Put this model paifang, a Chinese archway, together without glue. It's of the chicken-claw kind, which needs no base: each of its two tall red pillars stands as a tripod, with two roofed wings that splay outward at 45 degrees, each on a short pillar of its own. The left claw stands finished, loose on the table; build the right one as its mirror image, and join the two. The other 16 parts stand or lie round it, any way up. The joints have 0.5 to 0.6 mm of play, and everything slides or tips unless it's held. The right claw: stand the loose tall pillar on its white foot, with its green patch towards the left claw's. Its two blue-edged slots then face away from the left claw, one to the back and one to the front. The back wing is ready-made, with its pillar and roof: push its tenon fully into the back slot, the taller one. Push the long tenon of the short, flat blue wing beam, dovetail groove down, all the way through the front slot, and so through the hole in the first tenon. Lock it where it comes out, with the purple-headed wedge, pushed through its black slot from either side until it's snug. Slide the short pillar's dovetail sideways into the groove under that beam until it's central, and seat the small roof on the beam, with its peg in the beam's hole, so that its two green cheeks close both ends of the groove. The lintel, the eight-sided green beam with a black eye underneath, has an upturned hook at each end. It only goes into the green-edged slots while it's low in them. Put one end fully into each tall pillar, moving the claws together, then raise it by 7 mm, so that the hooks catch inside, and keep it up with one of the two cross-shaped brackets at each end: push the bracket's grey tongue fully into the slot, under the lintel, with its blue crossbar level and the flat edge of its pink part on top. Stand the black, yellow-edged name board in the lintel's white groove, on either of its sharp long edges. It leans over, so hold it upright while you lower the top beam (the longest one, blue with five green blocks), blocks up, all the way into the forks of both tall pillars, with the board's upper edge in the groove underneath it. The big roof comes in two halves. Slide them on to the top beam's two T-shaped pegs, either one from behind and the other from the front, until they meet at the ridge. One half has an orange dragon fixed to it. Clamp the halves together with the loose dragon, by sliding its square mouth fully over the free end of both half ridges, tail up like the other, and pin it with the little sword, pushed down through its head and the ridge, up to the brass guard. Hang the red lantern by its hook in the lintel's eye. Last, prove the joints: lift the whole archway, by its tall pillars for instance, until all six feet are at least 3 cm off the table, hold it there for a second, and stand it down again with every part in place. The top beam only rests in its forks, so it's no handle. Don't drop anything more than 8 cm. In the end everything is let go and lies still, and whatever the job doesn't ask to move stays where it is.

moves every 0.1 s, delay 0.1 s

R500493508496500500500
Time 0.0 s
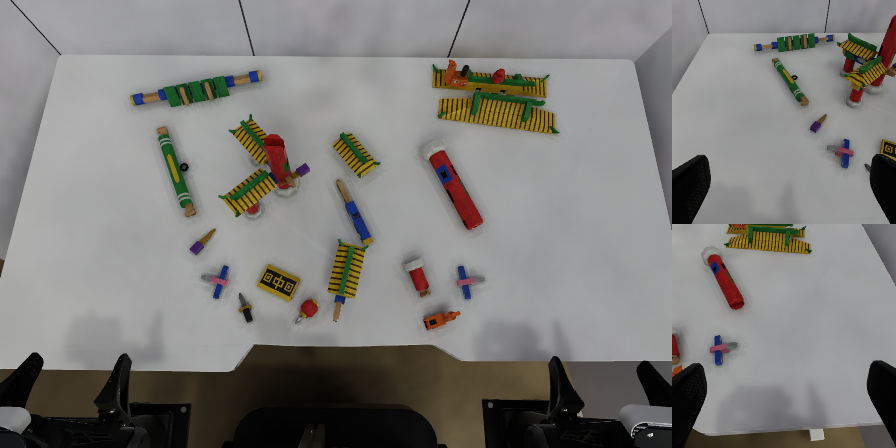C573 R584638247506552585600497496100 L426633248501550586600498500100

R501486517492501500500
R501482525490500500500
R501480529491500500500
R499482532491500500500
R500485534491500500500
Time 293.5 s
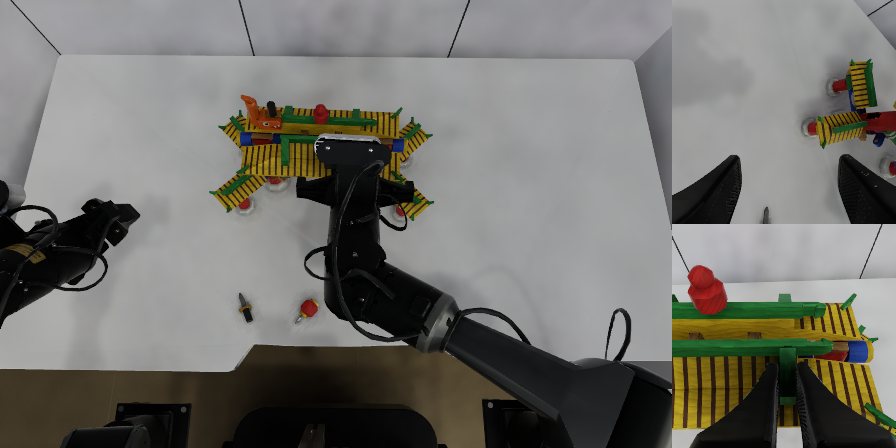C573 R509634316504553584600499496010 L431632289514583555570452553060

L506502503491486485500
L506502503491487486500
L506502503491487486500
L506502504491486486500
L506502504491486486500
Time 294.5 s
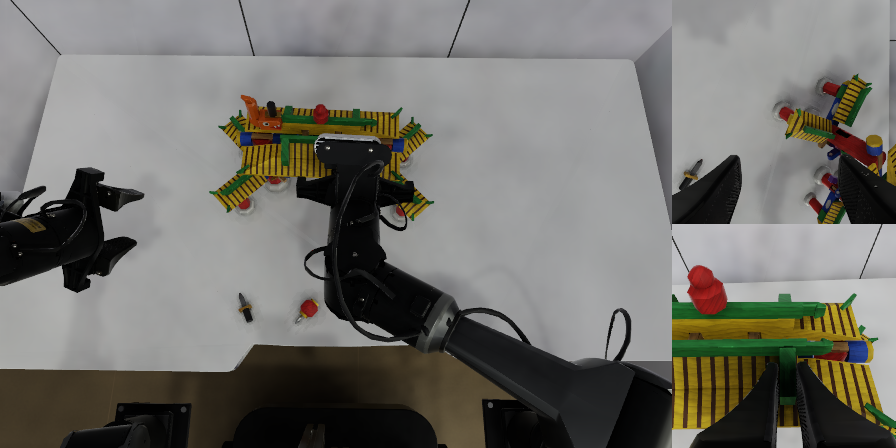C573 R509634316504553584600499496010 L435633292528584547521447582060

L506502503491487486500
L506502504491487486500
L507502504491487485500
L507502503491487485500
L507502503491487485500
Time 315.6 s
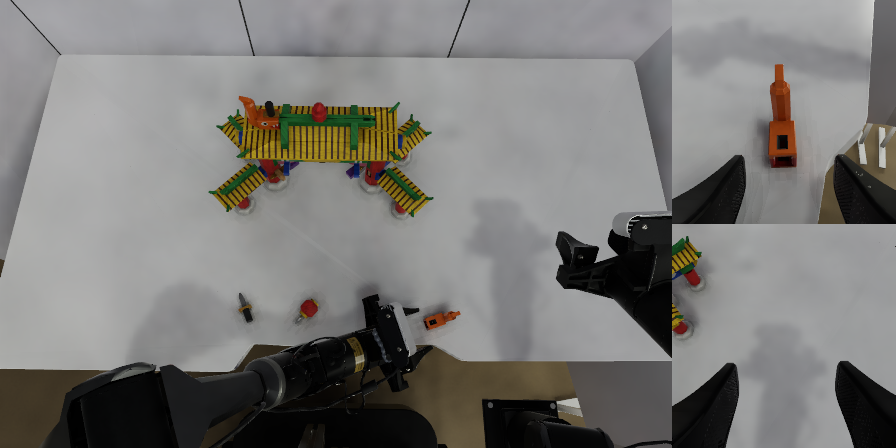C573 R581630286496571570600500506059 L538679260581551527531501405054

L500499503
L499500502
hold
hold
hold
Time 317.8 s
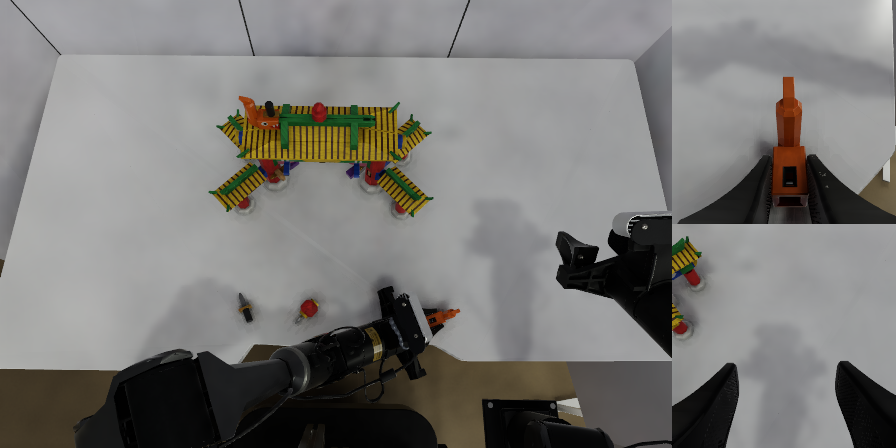C573 R581630286496571570600500506059 L545682264582550529534499406020

L500502498
L500501498
L499501499
L499501499
hold
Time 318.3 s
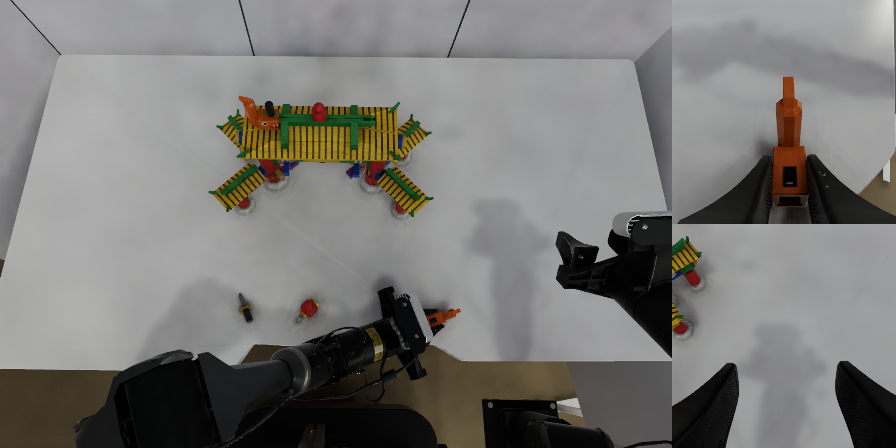C573 R581630286496571570600500506059 L545682264582550529534499406020

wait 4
L500493499
L500484500
L489474511503498504490
L480463523507495506490
R492499503504496498494 L469452536508493507490
R484497506508493496494 L461447544507491509490
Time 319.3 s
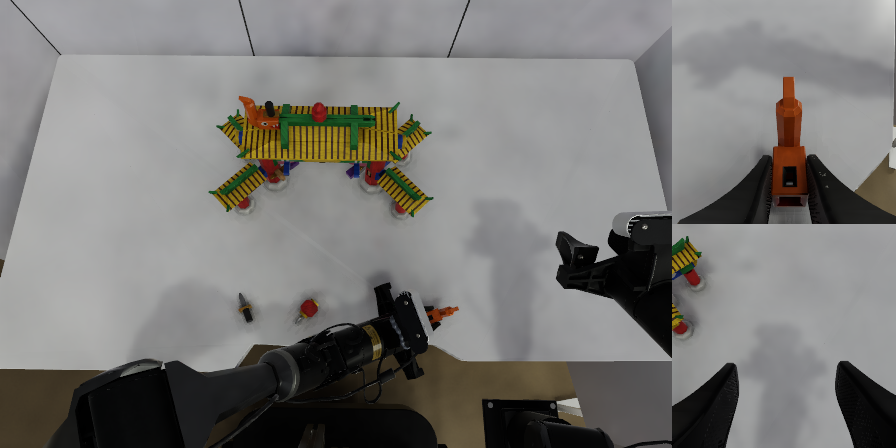C573 R581630286495571570600500506058 L541676266577555531535505406020

R470492511517488494490 L456446548504492508490
R461486516523484494492 L456444547502494507490
R448481521529479496490 L457442547501496503490
R438478524533476497493 L457441546501499501490
R431476525533475501490 L457440544501502498490
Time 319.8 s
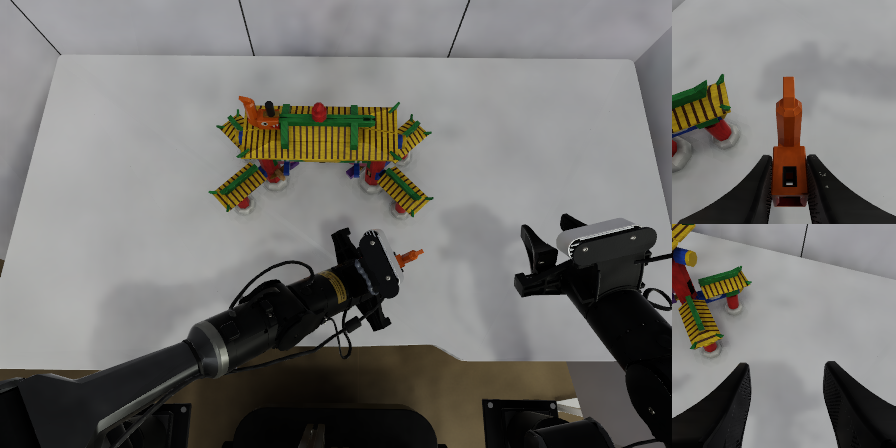C573 R563627291480549585595487529041 L521654286566564539541513410020

R427474524531474504492 L459439543500504494490
R426476523525472508491 L458439543503506492490
R426478522522472510494 L459439542505507490490
R426479521518469512500 L463444537508508489490
R427479520515467514500 L466448533509508488490
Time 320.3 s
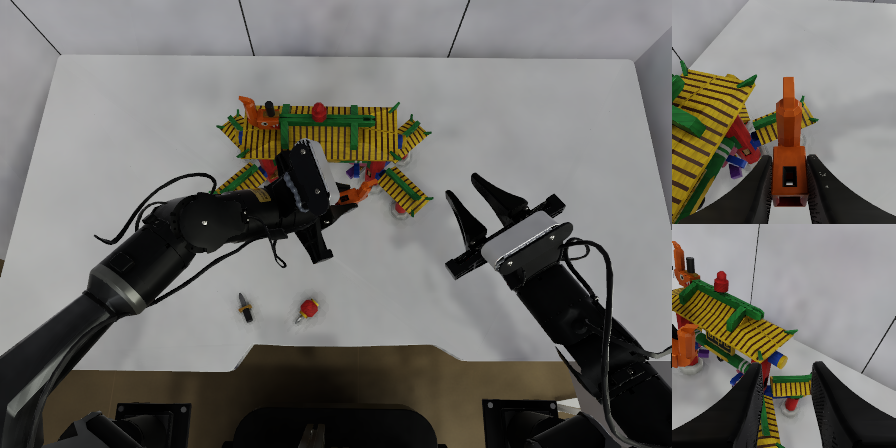C573 R534619301444515582579481558029 L503632304574557534535511407020

R432479517511466515500 L475459525509508490490
R441479514509467514500 L481468521508506491490
R456483510506473512500 L489482513505503494490
R467487507504478509500 L495490508502501496490
R482492504502487505500 L498493505
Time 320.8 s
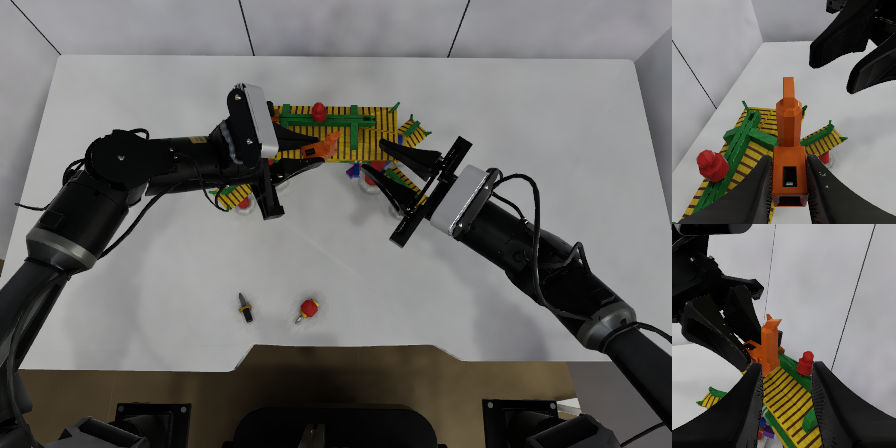C573 R511614306416496554554484583029 L496621310582547533528516405020

R493496503501494503500 L498495506
R499498503 L498495506
R500498504 L498495506
R500498504 L499495505
R501498504 L499497504
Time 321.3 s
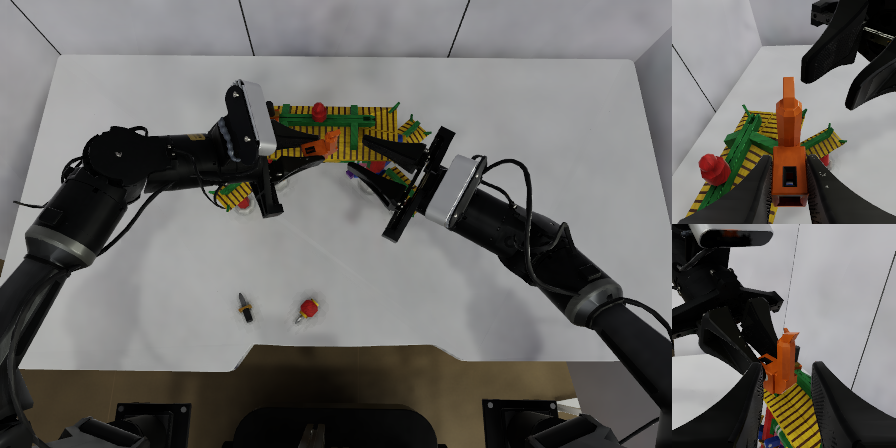C573 R508613307412493547548485587029 L496620311583545532528516405020

R501499503 L499499502
R501499502
hold
hold
hold
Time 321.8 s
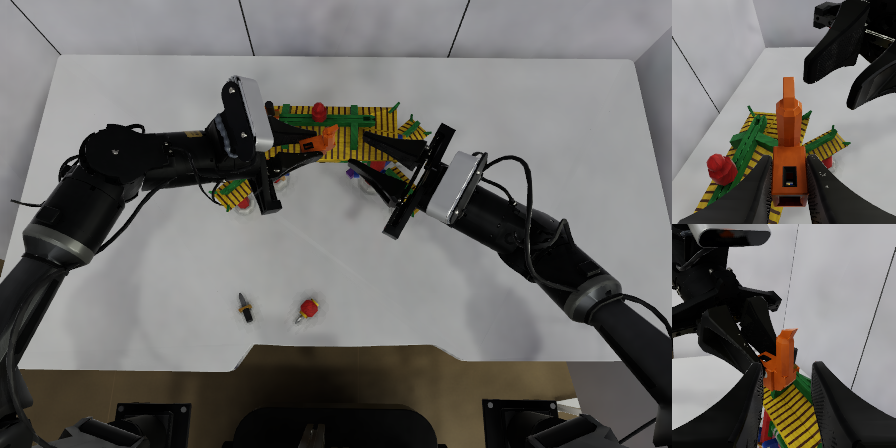C573 R508613307412493547548485587029 L496620311583545533529516406020

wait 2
R493500502
R487499504500500501500
R484499507
R483499509
R484499510
R485499510
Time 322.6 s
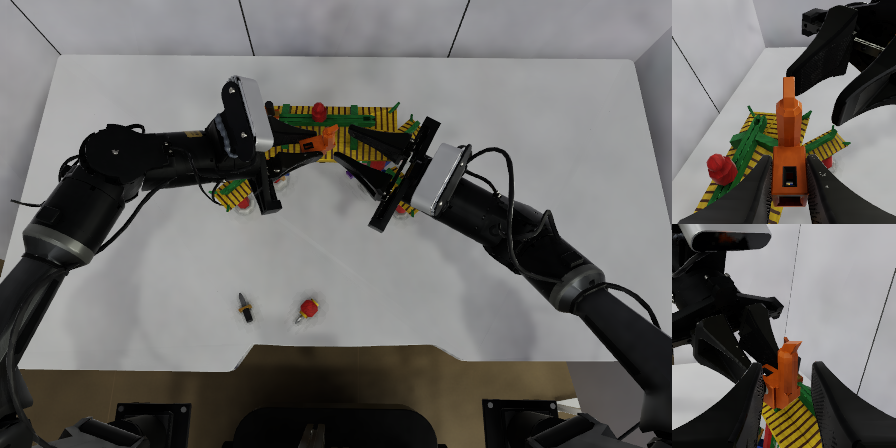C573 R503612309412491546547486587029 L496620311583545533529516406020

R487500508
R489500507
R493501505
R496501503
R498501501
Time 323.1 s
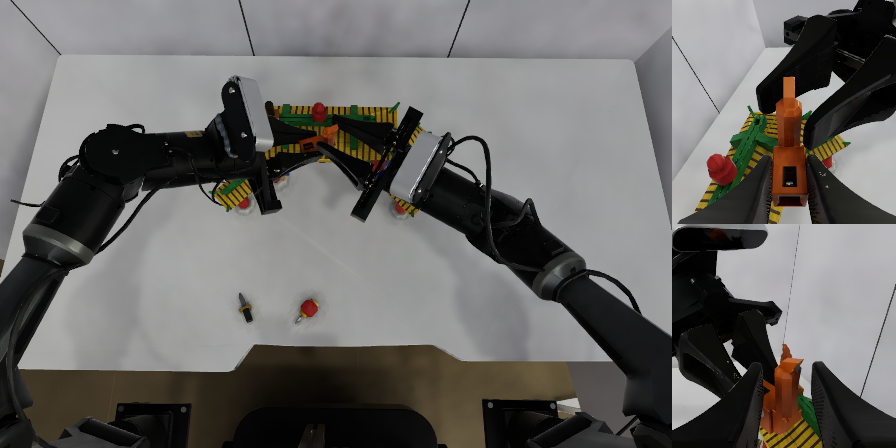C573 R498612312412491547547486587029 L496620311583545533529516406020

hold
R499501501500501500471
R499500501500501500471
R499500500500501500486
R500501500500500500487
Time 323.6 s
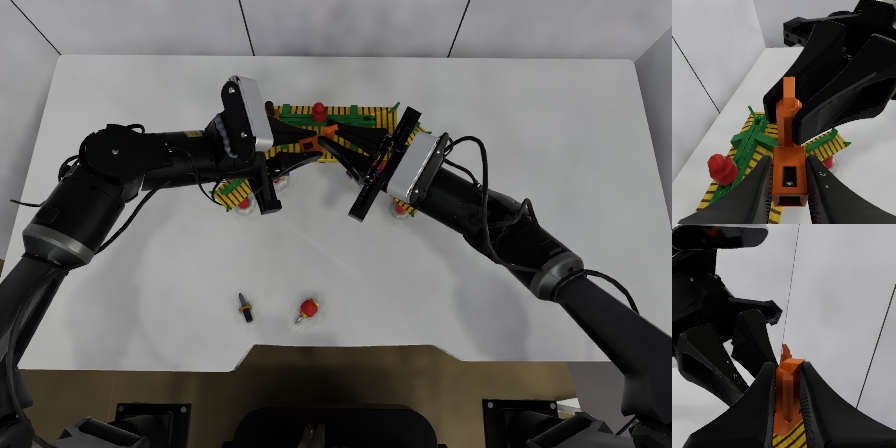C573 R498612312412491547548486587014 L496620312583545533529516406020

R500501500500500500487
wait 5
L501500500500500500515
L501500500500500500515
L501500500500500500512
hold
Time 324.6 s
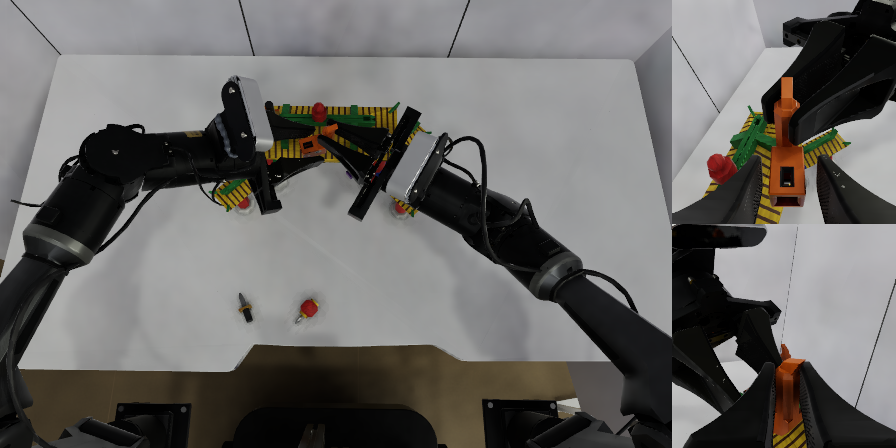C573 R498612312412491547548486586014 L496620311583545533529516406034

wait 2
L493496497
L486493494
L480490492
L477488491
R510494506501503501490 L486494500497495503500
R520488512502506501490 L495500510493489505500
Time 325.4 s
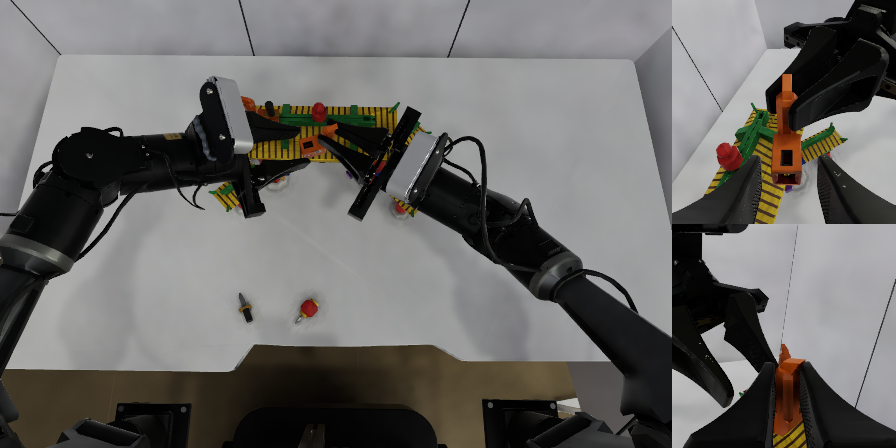C573 R498612313412491547548486586014 L491617310583545534530515406034

R535483520503510502490 L501504519489482507500
R547477527504513503490 L504503526488478508500
R559477532503516503490 L504505531487477508500
R565479536502518504490 L503506531488477508500
R563498534496518503490 L502506529489478508500
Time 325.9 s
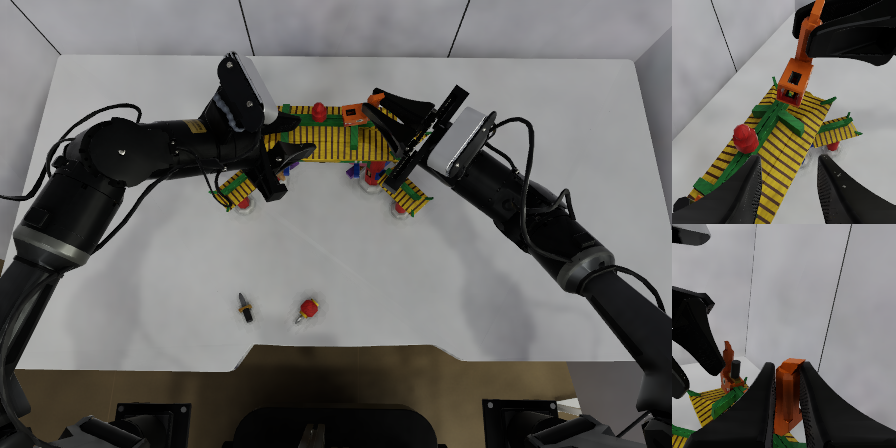C573 R517608325423489563563486576014 L492620317567562542552502415034

R559516531490516503490 L502504526490480507500
R533533516486509503490 L501502521492484506500
R509546502483503502490 L500503515494488505500
R492543493486499501490 L499501509497492503500
R485533491489497500490 L499500506499496502500
